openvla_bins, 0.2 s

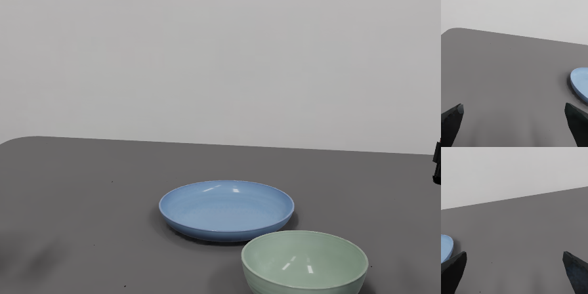R 277 14 563, 11 -11 99, 97 22 -8, 88. L -304 17 658, 23 -4 97, 97 -9 -23, 90. Camera 344, 0 -96 -28

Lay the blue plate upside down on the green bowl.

118 129 139 113 118 135 199 142 128 124 133 155 179 255
